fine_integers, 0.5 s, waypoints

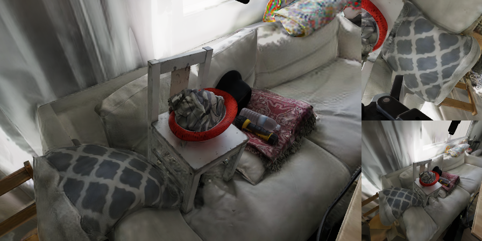R 432 226 732, 22 22 -95, -33 93 14, 88. Camera 250 559 828, 53 -51 -67, -73 -68 -6
43213,22602,73155,-4497,28401,2742,8822

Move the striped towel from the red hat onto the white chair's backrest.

47717,21321,70503,1315,28815,2776,8822
